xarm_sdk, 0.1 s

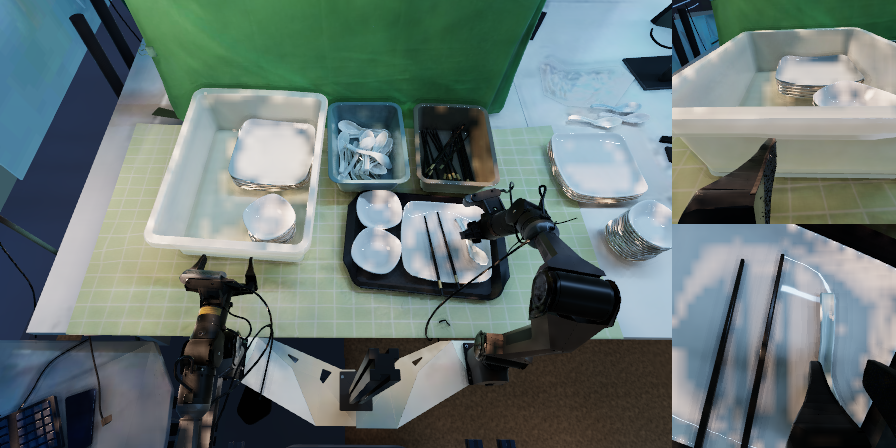R 307 -315 68, 31 10 -94, 31 -95 0, 37. L 182 298 139, 97 -1 -24, -2 -100 -5, 100. Camera -136 46 925, 47 1 -88, 2 -100 0
right.set_servo_cartesian([306.7, -315.1, 67.7, -179.8, -19.2, 17.9])
right.set_gripper_position(314)
left.set_servo_cartesian([182.3, 298.3, 138.8, -168.5, -75.8, -12.3])
left.set_gripper_position(850)

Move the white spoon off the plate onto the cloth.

right.set_servo_cartesian([313.4, -309.9, 38.7, -179.2, -18.7, 16.2])
right.set_gripper_position(290)
